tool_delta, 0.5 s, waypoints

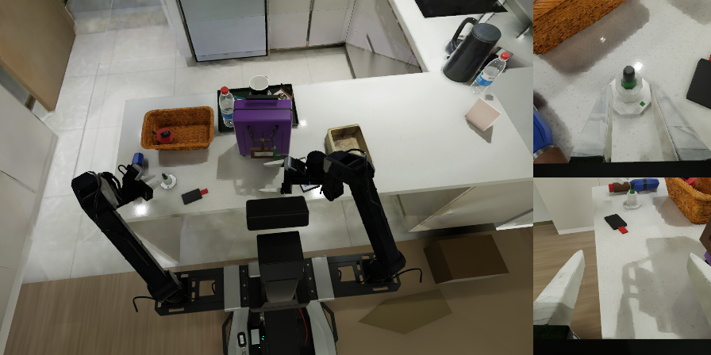R -25 933 480, -98 15 10, 10 0 100, 94. L -437 982 501, 55 47 69, 79 0 -62, 33. Camera 1065, -2 89 46, 100 2 0

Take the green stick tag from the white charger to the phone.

R500500500500500500501 L499500526500499499501
